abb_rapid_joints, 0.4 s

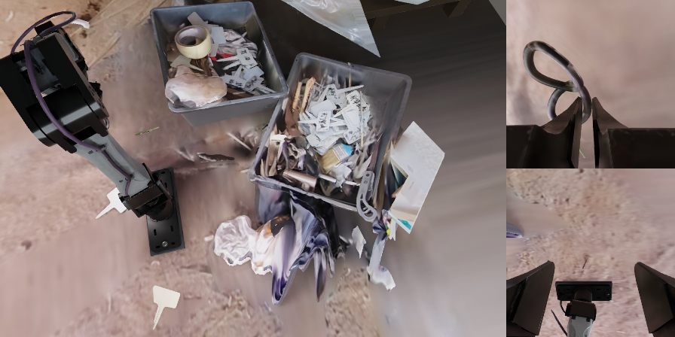R joints -12 86 110 -87 -5 -9, 277 -277 300, 45 0 -89, -2 -100 -2, 87. L joints 109 98 62 -44 -20 -55, -131 513 40, -37 4 -93, 24 97 -6, 11. Camera 198 -13 772, 5 36 -93, 97 -22 -3
T_ROB_R: MoveAbsJ [-11.7,86.2,109.6,-87.0,-5.3,-8.9], vmax, fine, tool0;
T_ROB_R: g_MoveTo 87.0;
T_ROB_L: MoveAbsJ [109.0,98.1,61.8,-44.2,-19.9,-54.5], vmax, fine, tool0;
T_ROB_L: g_MoveTo 10.8;

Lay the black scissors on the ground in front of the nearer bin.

T_ROB_L: MoveAbsJ [109.8,101.4,58.5,-36.2,-21.0,-53.4], vmax, fine, tool0;
T_ROB_L: g_MoveTo 24.2;
